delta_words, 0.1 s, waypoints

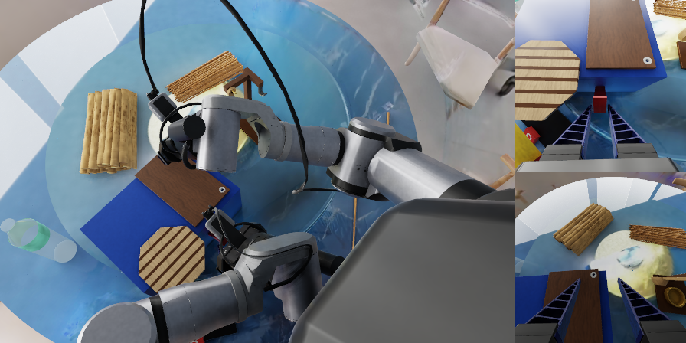R -195 657 422, -52 72 46, 67 1 74, 69. L -73 731 199, -52 75 42, 62 -1 78, 33. Camera 825, 0 89 46, 100 0 0

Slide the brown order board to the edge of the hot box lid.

R left 56 down 6 near 29 tipnear 3 ccw 3 tipright 4 open 1 L up 2 away 1 tipleft 1 open 1
